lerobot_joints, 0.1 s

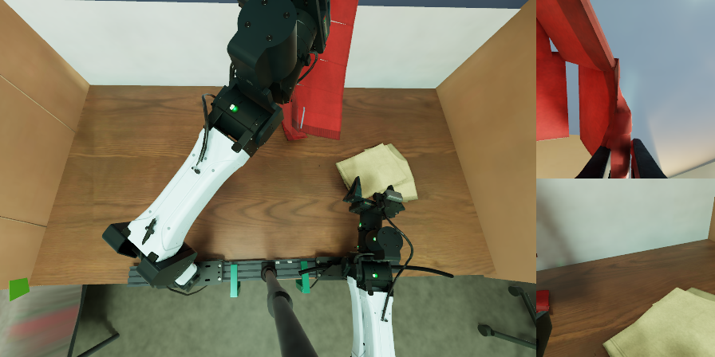R joints -3 0 1 -5 11 8, 234 -303 197, 96 -25 -10, -26 -96 -12, 99. L joints -42 104 121 1 -15 -103, 440 -63 595, 87 -40 27, -11 38 92, 12. Camera 65 30 785, 32 -4 -95, -3 -100 4
{"right_j1.pos": -3.4, "right_j2.pos": 0.3, "right_j3.pos": 1.4, "right_j4.pos": -4.9, "right_j5.pos": 10.8, "right_j6.pos": 7.8, "right_grip.pos": 100, "left_j1.pos": -41.7, "left_j2.pos": 104.4, "left_j3.pos": 120.8, "left_j4.pos": 1.1, "left_j5.pos": -15.3, "left_j6.pos": -103.3, "left_grip.pos": 12}

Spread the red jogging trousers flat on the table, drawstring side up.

{"right_j1.pos": -3.4, "right_j2.pos": 0.3, "right_j3.pos": 1.4, "right_j4.pos": -4.9, "right_j5.pos": 10.8, "right_j6.pos": 7.8, "right_grip.pos": 100, "left_j1.pos": -41.7, "left_j2.pos": 104.4, "left_j3.pos": 120.8, "left_j4.pos": 1.1, "left_j5.pos": -15.3, "left_j6.pos": -103.3, "left_grip.pos": 0}
